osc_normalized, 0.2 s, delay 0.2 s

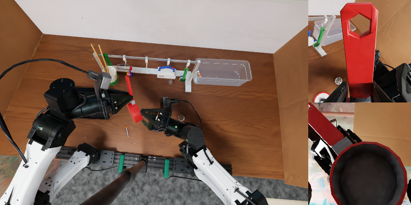R 163 9 337, 22 94 27, 10 25 -96, 94. L 205 58 389, 45 -86 -25, -66 -51 55, 22. Camera 17 -44 871, 34 2 -94, 10 -100 1

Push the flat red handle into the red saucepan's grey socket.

[0.003, -0.003, -0.008, -0.009, 0.003, -0.002, -1.00, 0.000, -0.002, 0.003, 0.000, 0.000, 0.000, 1.00]
